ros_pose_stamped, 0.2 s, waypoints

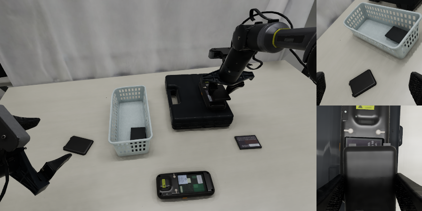R 464 -290 117, 28 1 -96, 3 -100 -1, 57. L 238 171 195, 75 -39 -53, -63 -66 -41, 98. Camera -13 -37 516, 72 -6 -69, -9 -100 0
right_pose: {position: {x: 0.4638, y: -0.2899, z: 0.1174}, orientation: {x: -0.990, y: -0.016, z: -0.143, w: 0.005}}
right_gripper: {position: 0.0567}
left_pose: {position: {x: 0.2383, y: 0.1713, z: 0.1949}, orientation: {x: -0.771, y: 0.415, z: -0.482, w: 0.009}}
left_gripper: {position: 0.0984}

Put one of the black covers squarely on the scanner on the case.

right_pose: {position: {x: 0.4670, y: -0.2905, z: 0.1187}, orientation: {x: -0.991, y: 0.012, z: -0.135, w: 0.001}}
right_gripper: {position: 0.0520}
left_pose: {position: {x: 0.2451, y: 0.2012, z: 0.1875}, orientation: {x: -0.813, y: 0.377, z: -0.443, w: 0.022}}
left_gripper: {position: 0.0998}
